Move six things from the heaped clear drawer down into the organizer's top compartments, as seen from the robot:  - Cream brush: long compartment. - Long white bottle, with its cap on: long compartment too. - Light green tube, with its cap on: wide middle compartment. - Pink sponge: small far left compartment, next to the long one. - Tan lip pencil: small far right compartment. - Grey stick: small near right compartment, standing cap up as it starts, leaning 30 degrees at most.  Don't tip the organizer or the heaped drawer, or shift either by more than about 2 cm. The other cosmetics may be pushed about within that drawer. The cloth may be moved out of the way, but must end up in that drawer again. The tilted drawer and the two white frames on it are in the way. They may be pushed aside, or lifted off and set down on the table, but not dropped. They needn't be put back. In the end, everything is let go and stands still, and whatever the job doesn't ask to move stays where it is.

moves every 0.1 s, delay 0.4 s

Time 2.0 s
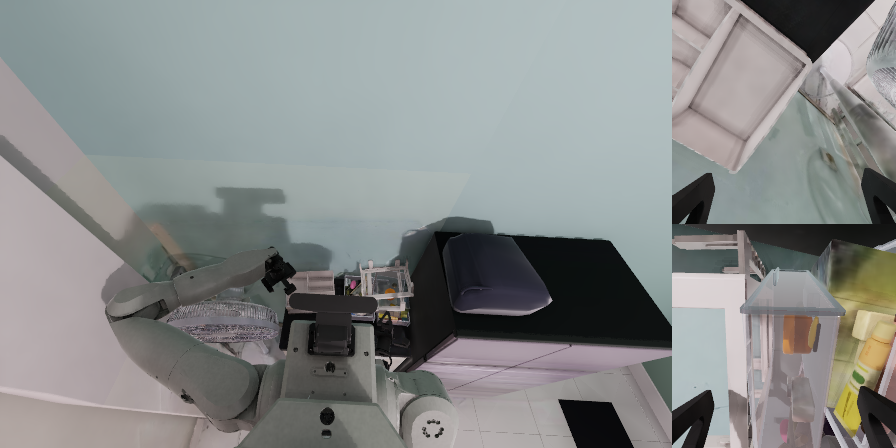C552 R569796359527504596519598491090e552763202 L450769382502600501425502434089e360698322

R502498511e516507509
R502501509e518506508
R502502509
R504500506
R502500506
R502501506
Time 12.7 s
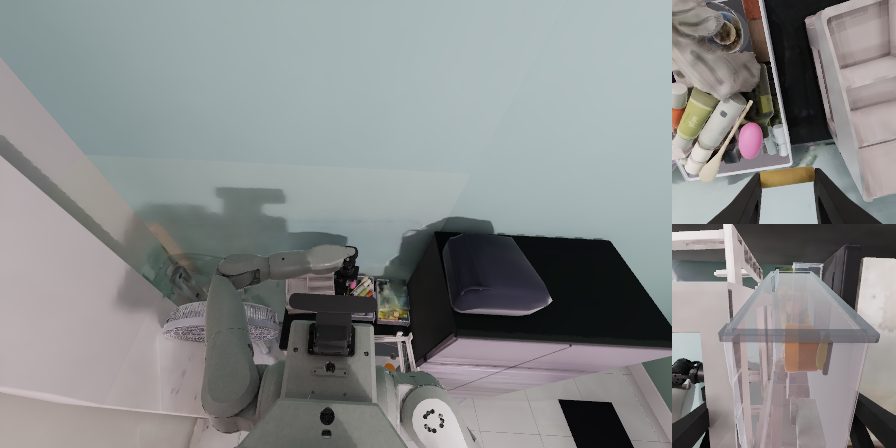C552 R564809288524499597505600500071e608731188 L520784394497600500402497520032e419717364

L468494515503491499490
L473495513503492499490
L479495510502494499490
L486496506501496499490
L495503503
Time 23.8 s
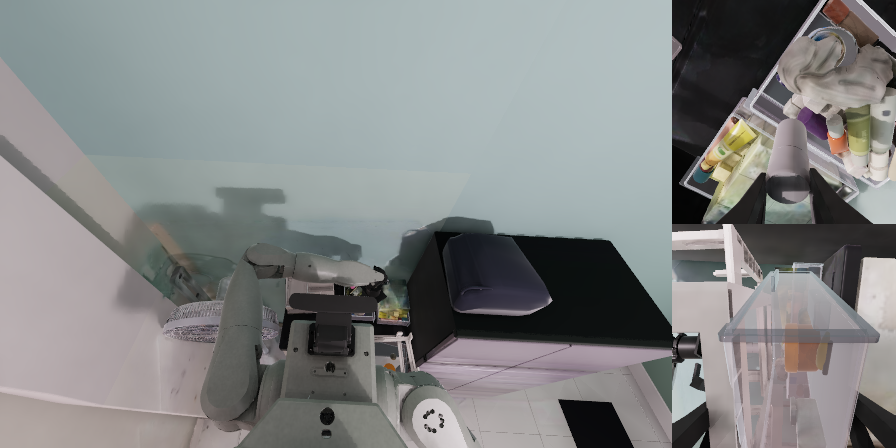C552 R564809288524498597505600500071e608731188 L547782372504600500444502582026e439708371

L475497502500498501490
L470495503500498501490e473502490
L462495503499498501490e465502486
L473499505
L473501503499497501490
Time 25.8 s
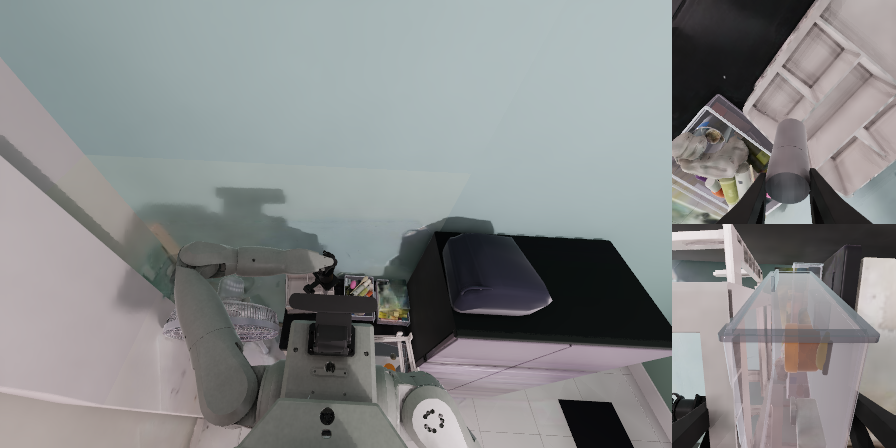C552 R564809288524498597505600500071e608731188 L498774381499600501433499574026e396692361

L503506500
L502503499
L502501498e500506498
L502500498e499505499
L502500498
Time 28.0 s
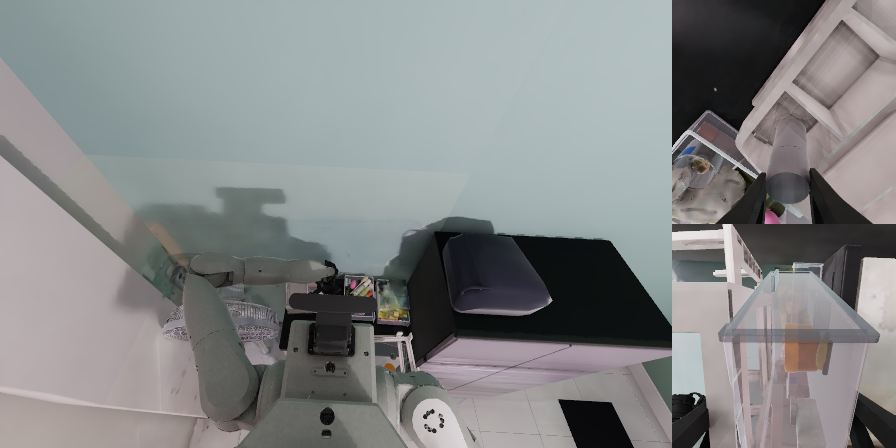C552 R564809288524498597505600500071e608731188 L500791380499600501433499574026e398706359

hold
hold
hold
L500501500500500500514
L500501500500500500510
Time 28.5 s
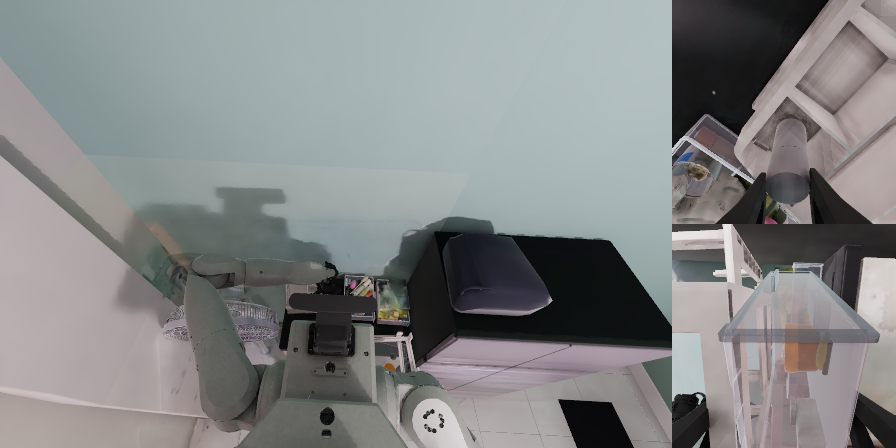C552 R564809288524498597505600500071e608731188 L500793380499600500433499574026e399708358

L500500499500500500508
hold
hold
hold
L498499502
L497497504
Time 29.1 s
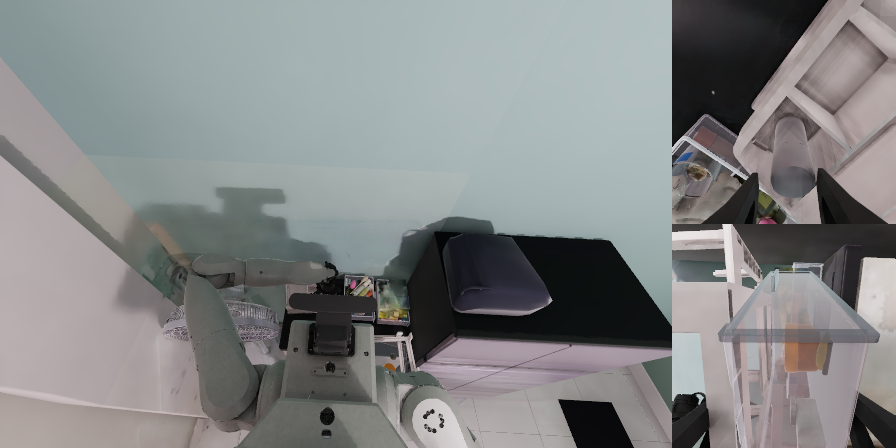C552 R564809288524498597505600500071e608731188 L500793380499600500433499574035e399708358

L503482506
L509468508
L523472515
L535485519
L536498514501500500500e532510514
L534504509e532513512
L536503510
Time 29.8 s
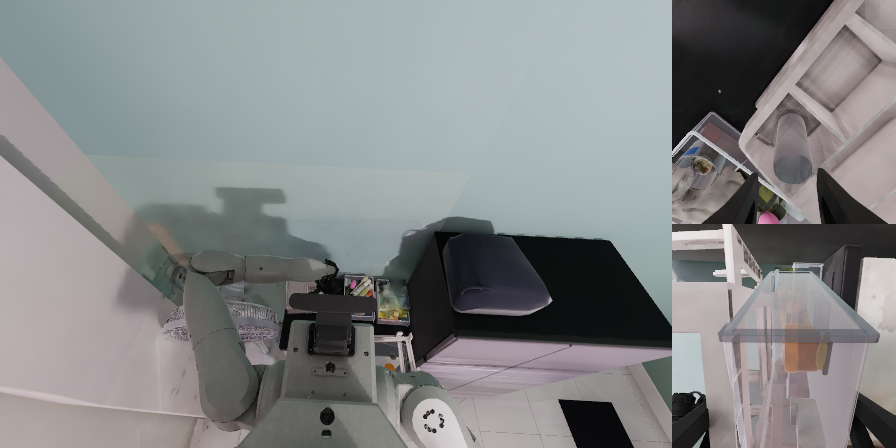C552 R564809288524498597505600500071e608731188 L501788381499600498432500574035e401704360

L532502512500499500500
L535499513
L536499514
L535498514
L536498513500500499500
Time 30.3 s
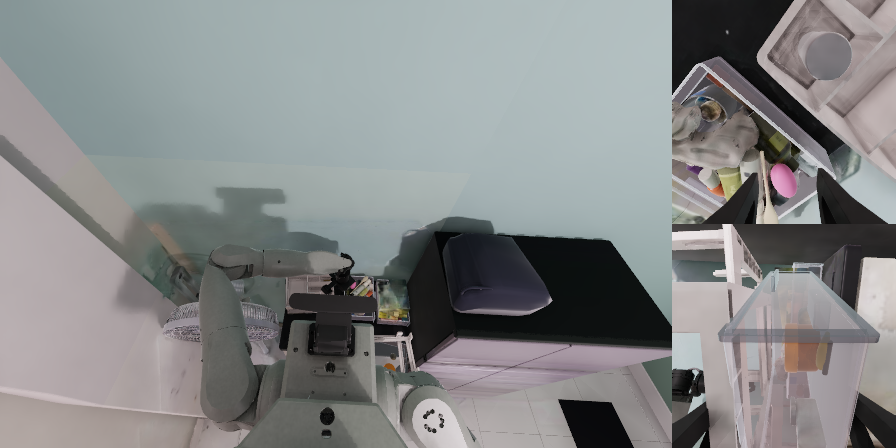C552 R564809288524498597505600500071e608731188 L517787388498600500432499573035e416705367

L536499513
L534499514
L530506510500499500500
L526510507
L520514505
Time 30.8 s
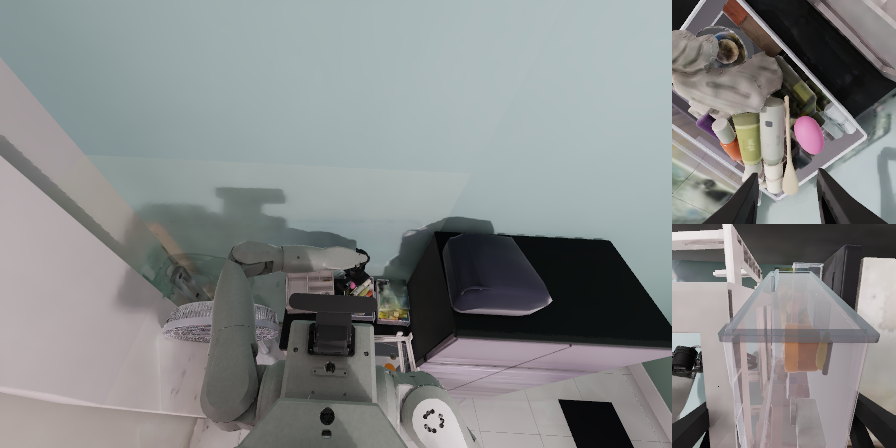C552 R564809288524498597505600500071e608731188 L532788394499600500431499572035e430705371

L515514500
L510512500500499500500
L507511499
L504510499
L503509498e503514496
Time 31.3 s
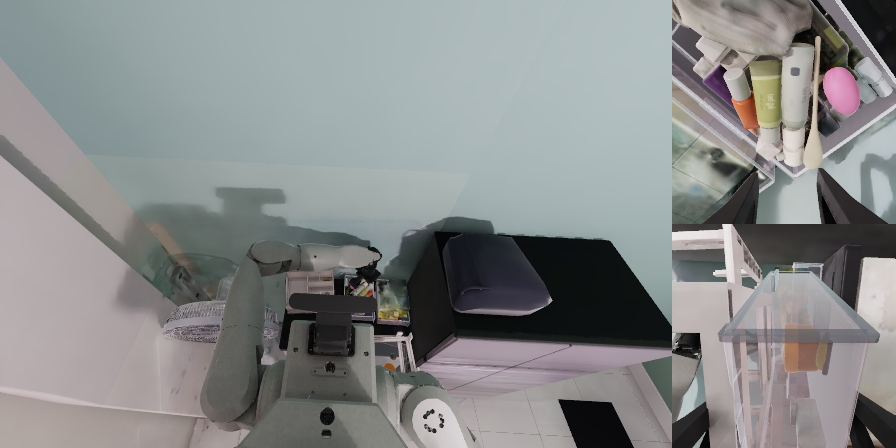C552 R564809288524498597505600500071e608731188 L546792399500600500430500571035e445706373

L503508499e503514496
L504508498499499500500
L503508499
L503505500
L502503499
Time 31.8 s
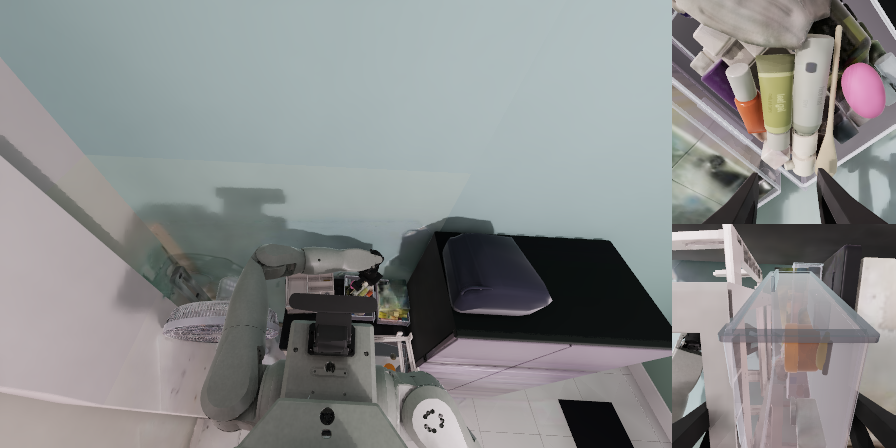C552 R564809288524498597505600500071e608731188 L548796398500600501429499571035e448710372

hold
hold
hold
hold
L501509500500500500490
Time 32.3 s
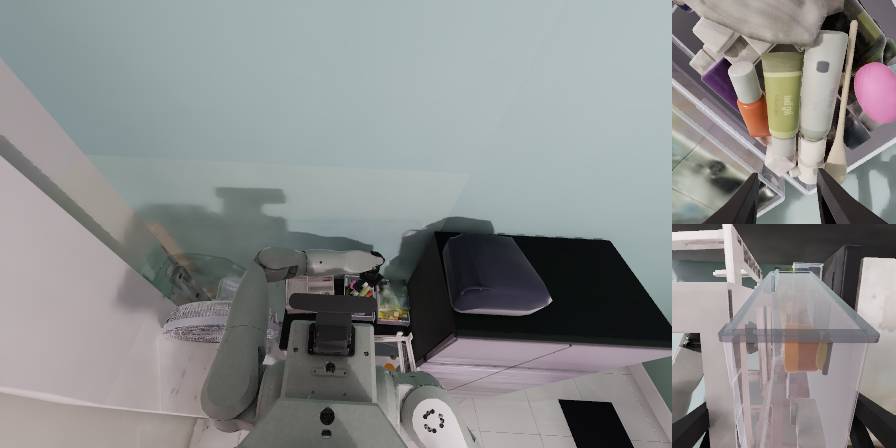C552 R564809288524498597505600500071e608731188 L549799398500600500429500570035e450713370

L501516499500501500490
L501516497499501500495
L501514495
L502511498
L502509500
L502508499
L501508498500499500500e502511495
L501509498e501512495
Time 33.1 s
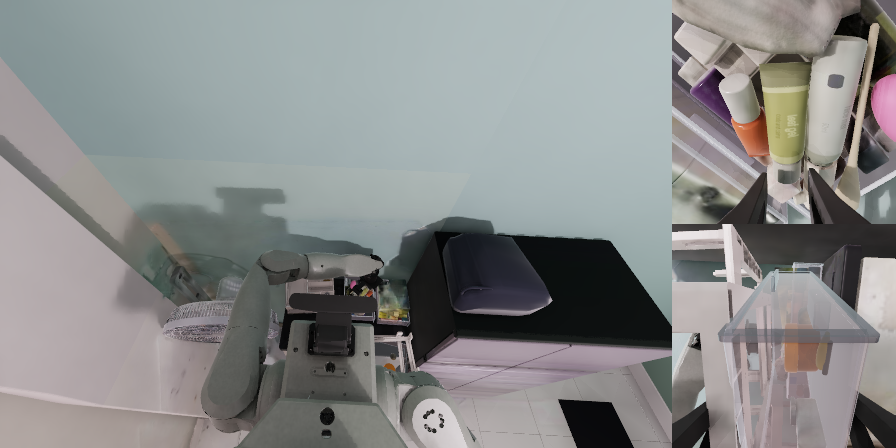C552 R564809288524498597505600500071e608731188 L549806397499600500429500571025e451717369

L500511497
L500507499
L500502501
hold
hold
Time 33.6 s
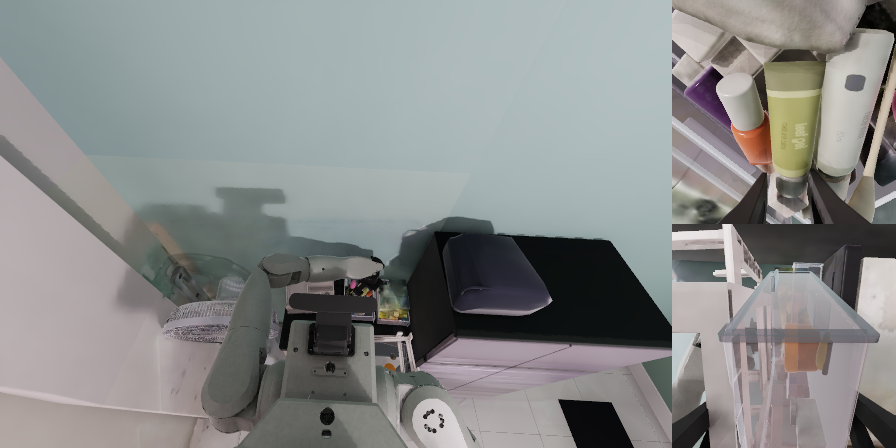C552 R564809288524498597505600500071e608731188 L550809397500600500429500570025e452720368

hold
L500500501500500500486
L500500501500500500486
L500500500500500500491
L500500500500500500492
L500500500500500500492
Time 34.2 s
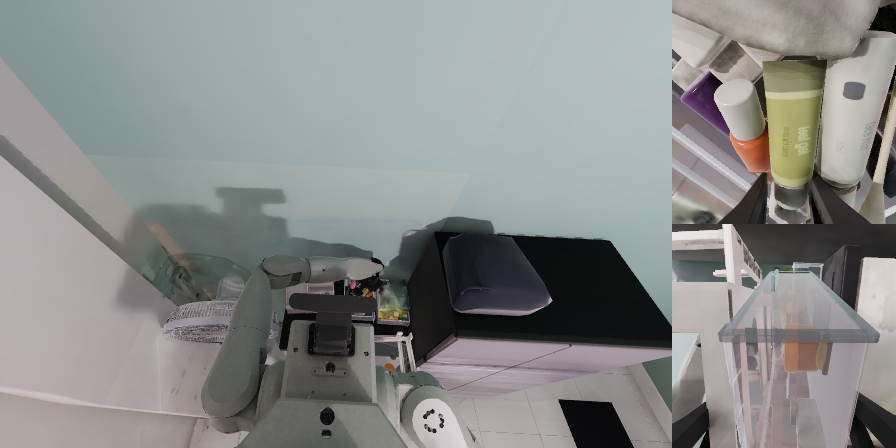C552 R564809288524498597505600500071e608731188 L551811397500600500429500570022e453721367

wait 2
L502493500
L503486501
L503475502501501497490
L502464505503503493490
L495453506506504488490
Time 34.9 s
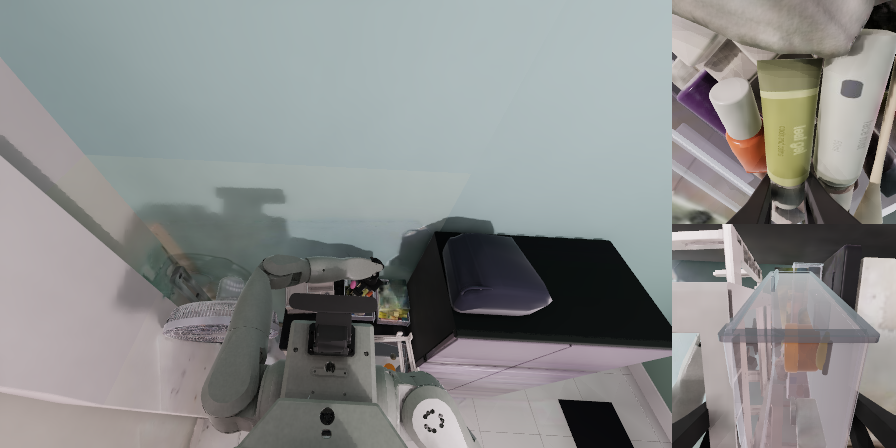C552 R564809288524498597505600500071e608731188 L550811397500600500428500570019e452721367

L485448507508504485490e446487500
L473459504507508488490e443487497
L467471500506512492490
L461485498506515497490
L460491497506515499490
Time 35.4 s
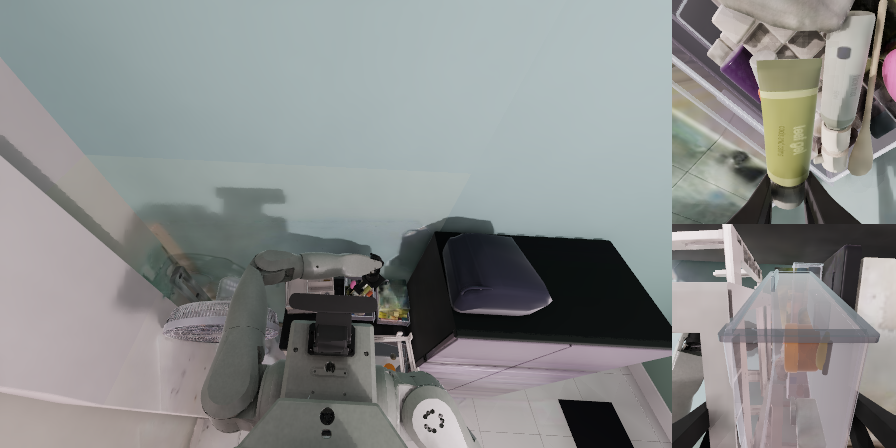C552 R564809288524498597505600500071e608731188 L553799396509600503432504573019e447717369

L472494501504509500490
L474491502504509499490
L470491499505513498490
L475493497504510499490
L470494502503507501490
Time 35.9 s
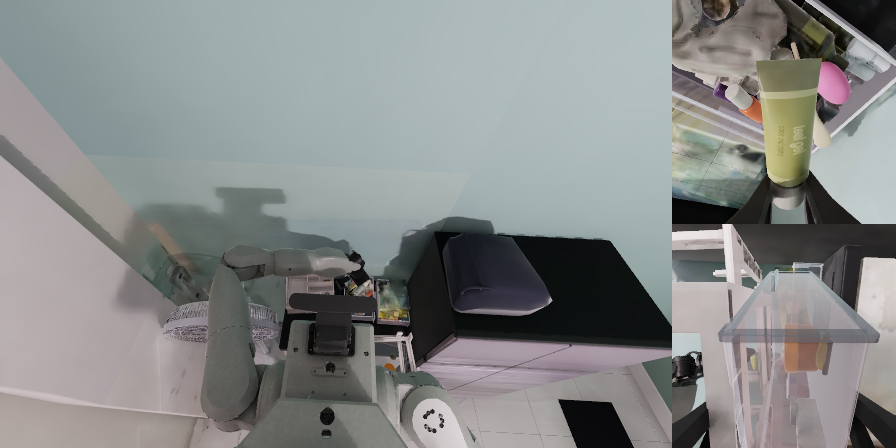C552 R564809288524498597505600500071e608731188 L537786395524597508452504588018e422708368

L468493501503510501490
L472492497502510501490
L468490502501506502490e476489490
L465491502500507504490e476491489
L462492497498507505490
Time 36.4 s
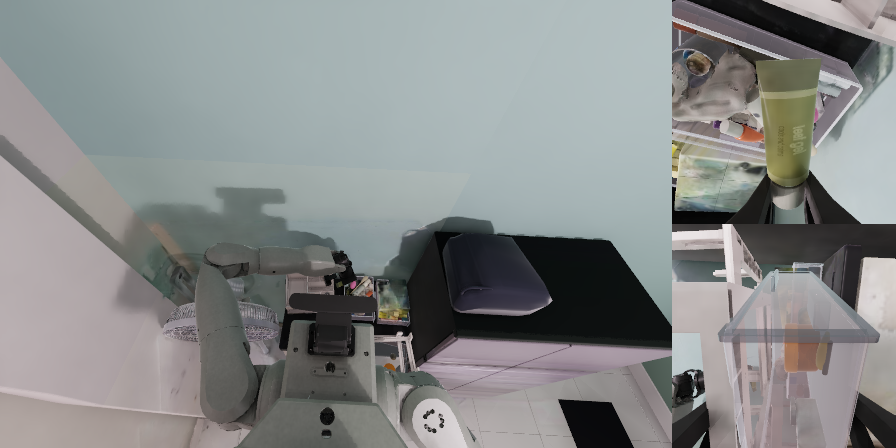C552 R564809288524498597505600500071e608731188 L525784394527596509470500595018e410701366

L461495495498507506490
L466491499499506504490
L472491501500505503490
L477494500499504503490
L486495499500502502490
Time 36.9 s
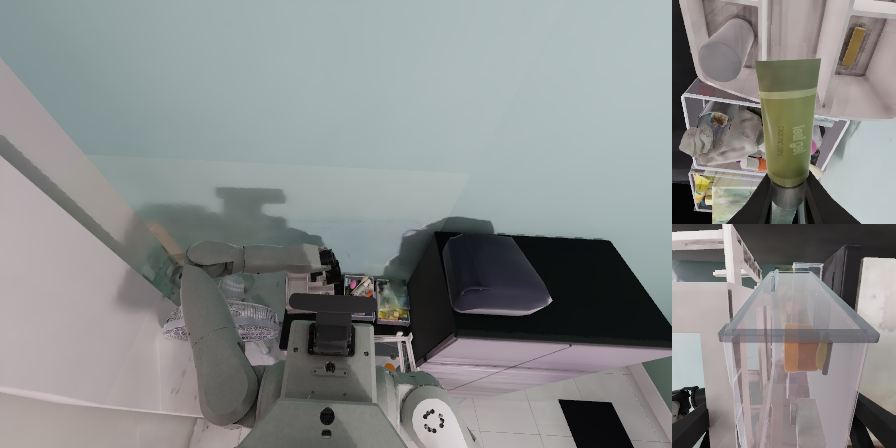C552 R564809288524498597505600500071e608731188 L509782393522598504485500599018e399693362

L495502500
L501507500
L503509500
L503509498
L503508499
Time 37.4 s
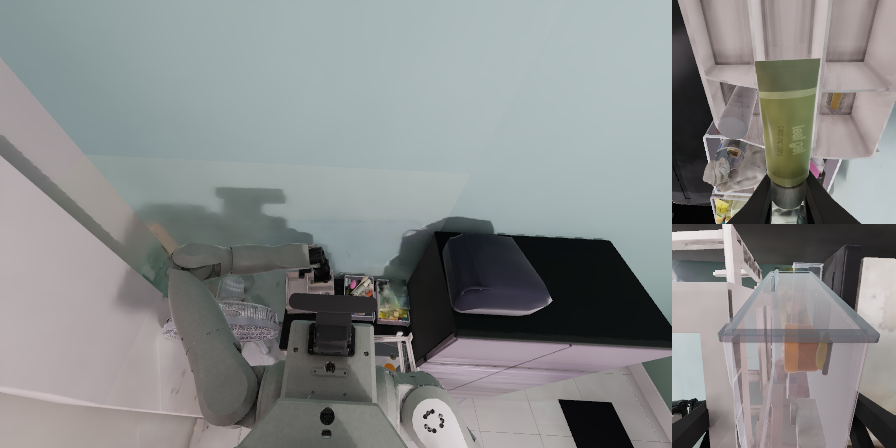C552 R564809288524498597505600500071e608731188 L497780392518598501493501600018e392691358

L502507501
L503507501
L503505500
L503503500
hold
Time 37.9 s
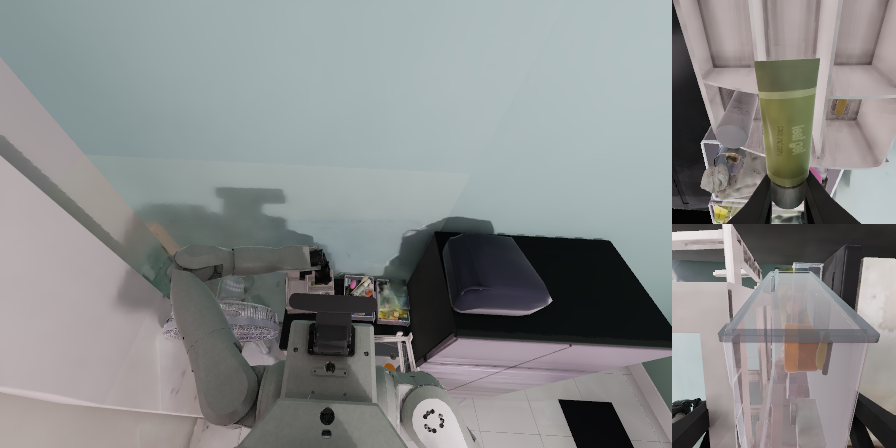C552 R564809288524498597505600500071e608731188 L498783392517599501493501600018e392693358

hold
hold
L500509502
L500519503
L500527501
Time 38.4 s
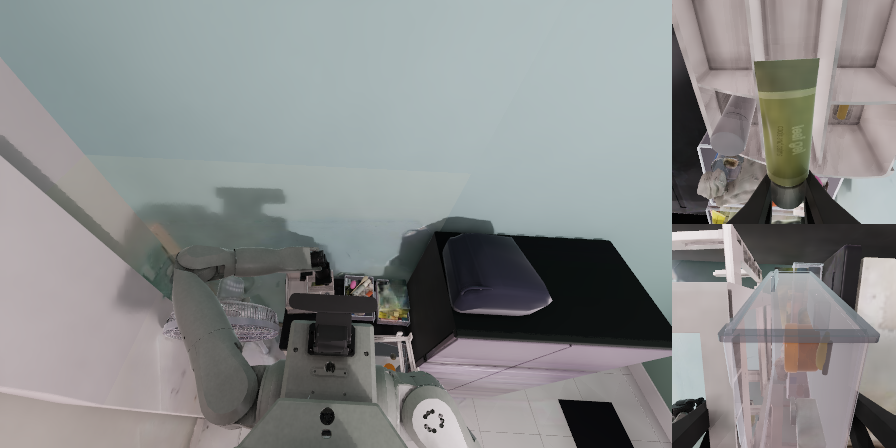C552 R564809288524498597505600500071e608731188 L498785392517599500493501600018e393695358

L501527498
L501522497
L501513498
L500510499
L501509500
L501510500
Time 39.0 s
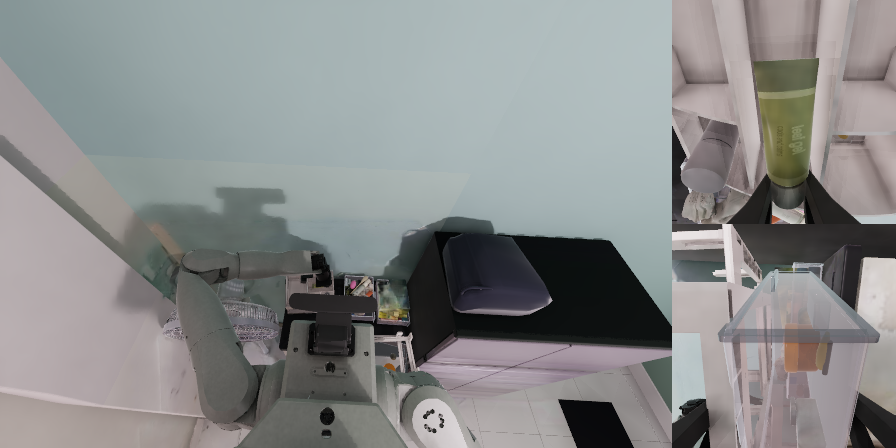C552 R564809288524498597505600500071e608731188 L498794393517598501493500600018e395700358

L501510499
L501509498
L500508499
L500508500
L500506500
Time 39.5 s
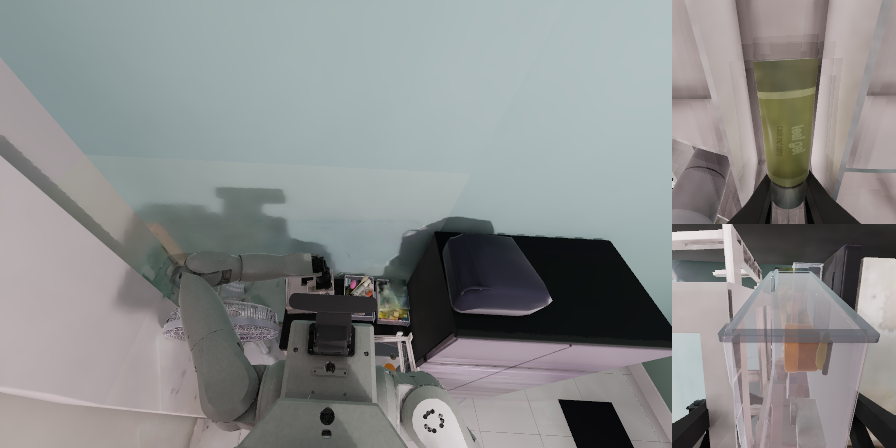C552 R564809288524498597505600500071e608731188 L498799393517598501493500600018e396703358

L500503499
L501501499
hold
hold
L501500500500500500514
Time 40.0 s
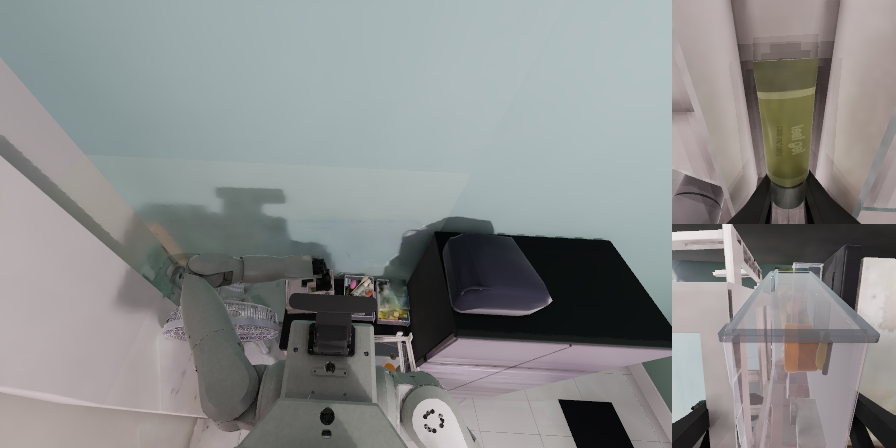C552 R564809288524498597505600500071e608731188 L498803393517599501493500600018e396706358

L500500500499500500508
L500500500499499500505
hold
hold
hold
L498499503
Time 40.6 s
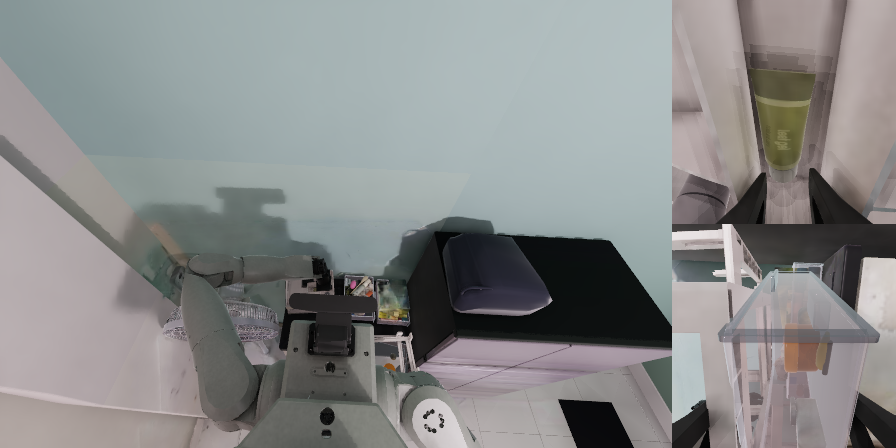C552 R564809288524498597505600500071e608731188 L499803393517598500493501600026e396706358

L496497505
L496478504
L498459503
L506452505501497499500
L514455507502494497500
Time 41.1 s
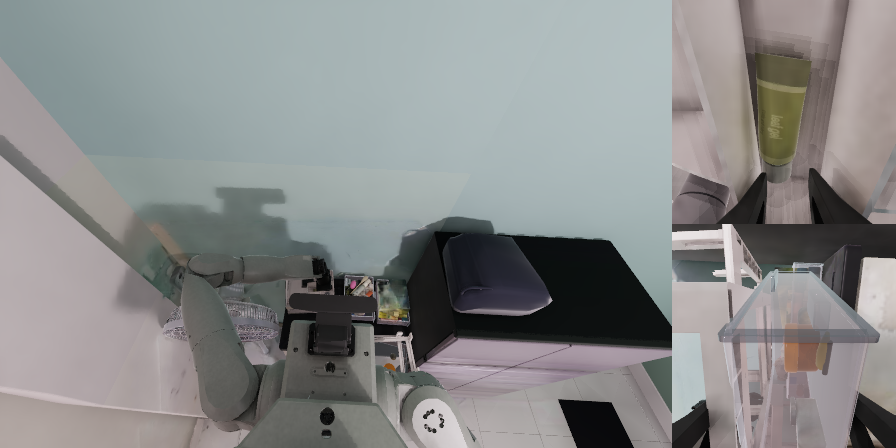C552 R564809288524498597505600500071e608731188 L499803393517598500493501600025e397706358

L525476504501489496500
L533492498499485496500
L541498499500484495500
L541501497499484494500
L525503496498491496500
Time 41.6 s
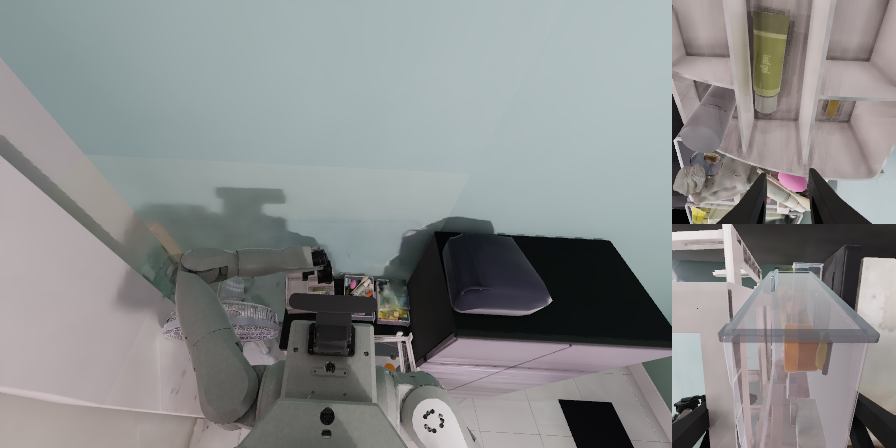C552 R564809288524498597505600500071e608731188 L501787396520598503484500599025e395699359

L519506494499492500500
L522505499501488504500
L528500501502487508500
L532499498502490512500
L530501496502492514500
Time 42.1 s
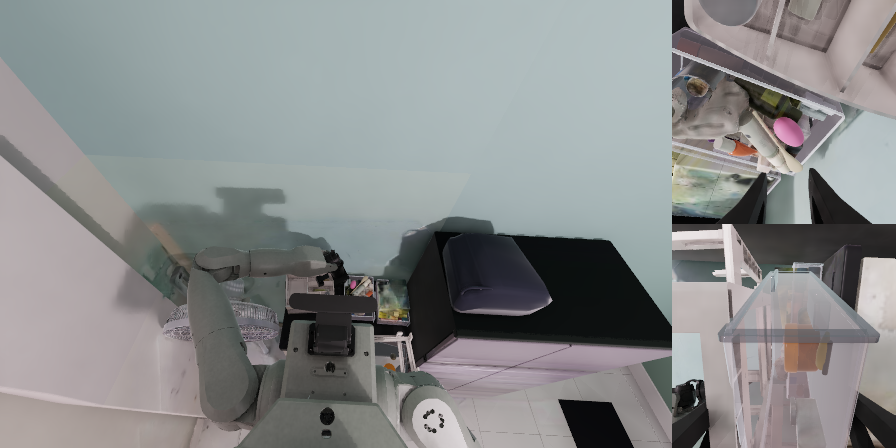C552 R564809288524498597505600500071e608731188 L517785396526596509462502592025e403702362

L528498501503491514500
L526498503503490514500
L526498503503490513500e552505510
L525506502503492510500e543521502
L524518496500495505500
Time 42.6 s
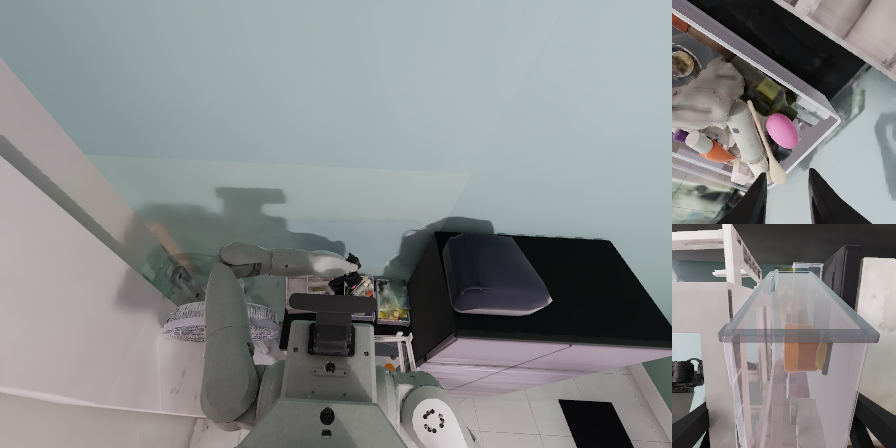C552 R564809288524498597505600500071e608731188 L527788396502598518442487580025e423705369

L514526491498497504500
L507516495499498503500e511526493
L506508499e504527492
L506509498
L500516495499499500500
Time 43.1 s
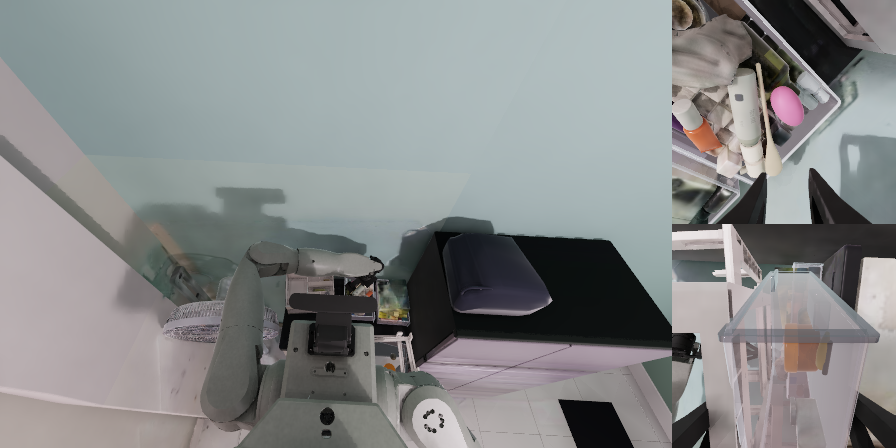C552 R564809288524498597505600500071e608731188 L537788399483596522435472570025e443707372

L502512497
L504508498
L505507498e504512495
L504508497e503514495
L504509495498499500500
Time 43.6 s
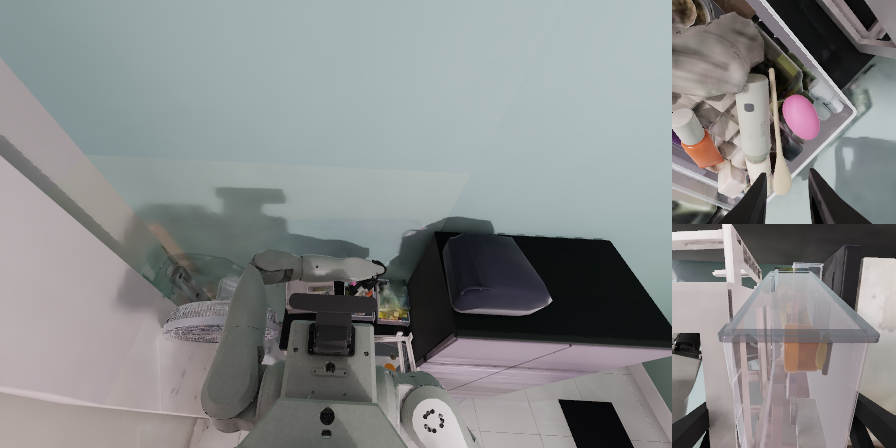C552 R564809288524498597505600500071e608731188 L539795398479595522433470568025e447717369

L502505497
L502500499
hold
hold
hold
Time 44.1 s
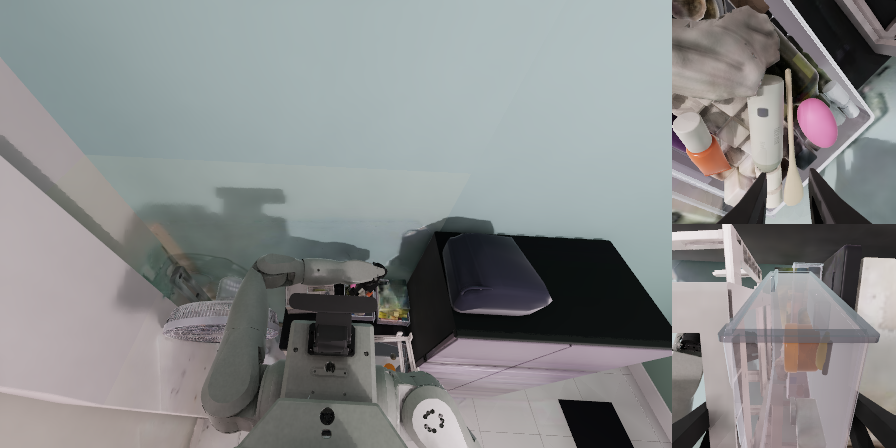C552 R564809288524498597505600500071e608731188 L540799397479596521432471567025e448721367

L501508498500502500507
L502515498500503500507
L502514497499503500505
L501516494
L501513497499500500500e502514493
L501511499e502514493
L502512496
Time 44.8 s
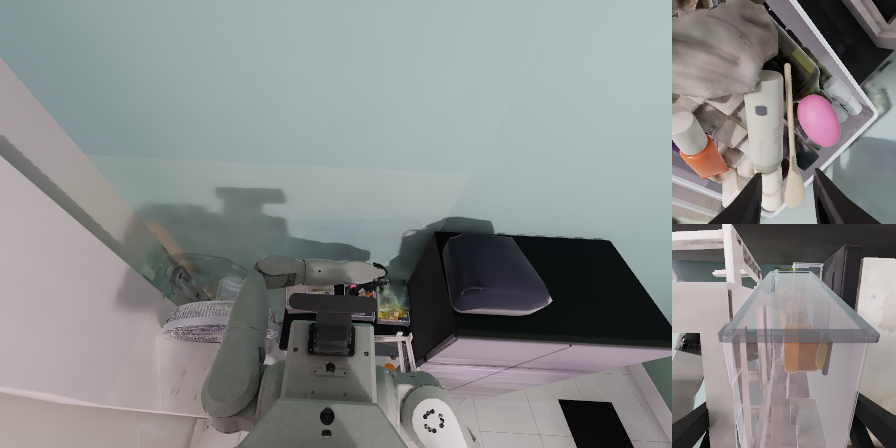C552 R564809288524498597505600500071e608731188 L541801398479595522434470569031e449722367

L501510497
L501508498
L502508498500499500500
L501508497
L501506497
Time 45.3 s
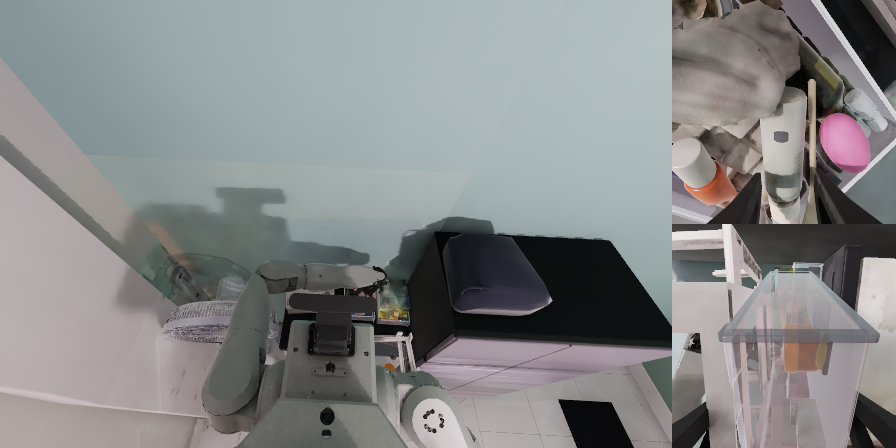C552 R564809288524498597505600500071e608731188 L541807396479596521434471569032e450727364

L501503498
L501501499
L501501498
L501502499
L501502499
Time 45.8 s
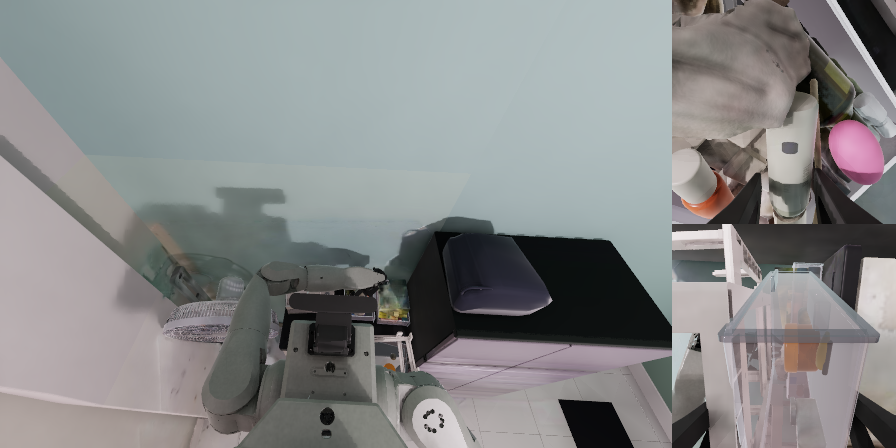C552 R564809288524498597505600500071e608731188 L541809396479595521434470569032e451729364

hold
hold
hold
hold
L500501499500500500483
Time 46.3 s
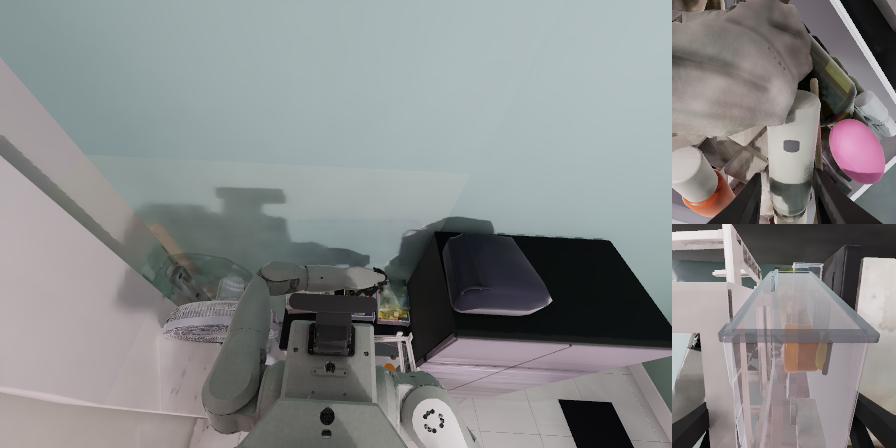C552 R564809288524498597505600500071e608731188 L541809396479595521434470569032e451729364

L499501499500500500483
L500501498499500500491
L499500499499500500492
L500500499500500500493
L500500499500500500493
